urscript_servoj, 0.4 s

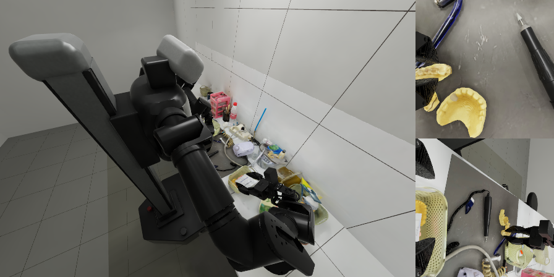R joints -9 -77 43 -85 -39 -34 72, 272 -290 144, -14 84 -53, 99 17 0, 81. L joints 113 132 74 -125 -4 63 -53, 314 162 22, -1 -1 -100, -94 34 1, 19. Camera -59 -503 810, 34 61 -71, 87 -49 0
servoj([-0.1629, -1.3410, 0.7420, -1.4896, -0.6726, -0.6002, 1.2576]) # right
rq_move(32) # right
servoj([1.9733, 2.3123, 1.2970, -2.1849, -0.0727, 1.1018, -0.9327]) # left
rq_move(202) # left

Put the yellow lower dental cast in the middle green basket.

rq_move(31) # right
servoj([1.9176, 2.2908, 1.2971, -2.2622, -0.0727, 1.1503, -0.9859]) # left
rq_move(255) # left
